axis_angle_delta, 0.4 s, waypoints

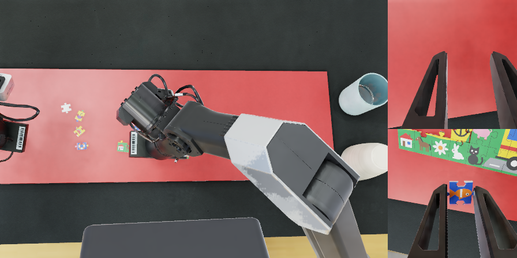R 264 16 60, 1 28 -96, -4 -96 -28, 21. L 308 271 83, 27 -6 -96, -21 -98 1, 31. Camera 150 -3 852, 19 -9 -98, -4 -100 8

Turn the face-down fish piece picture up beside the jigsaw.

right position: -3.5 1.4 -3.4; rotation: -1.00 0.04 0.07 16.2; gripper: 2.0
left position: 0.0 0.0 0.0; rotation: 0.24 0.90 0.36 0.1; gripper: 3.2
